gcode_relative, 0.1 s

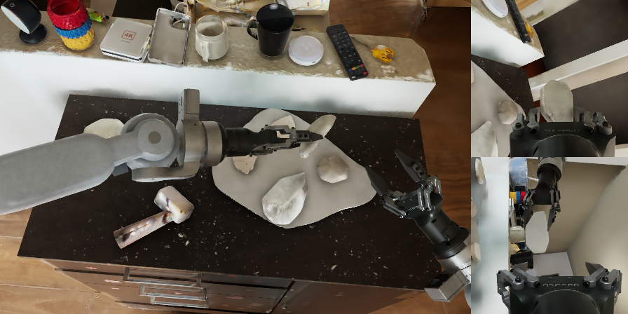R 391 -240 225, 76 61 25, -17 -19 97, 98. L 443 -124 212, 18 -94 -30, -29 -35 89, 56. Camera 81 24 862, 45 -1 -89, -3 -100 0

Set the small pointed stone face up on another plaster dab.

T1 G91 G1 X-2.5 Y-24.2 Z4.3 A0.1 B-0.2 C-0.2 S101.8
T2 G91 G1 X11.6 Y2.7 Z-10.0 A5.0 B-4.0 C-0.1 S14.6
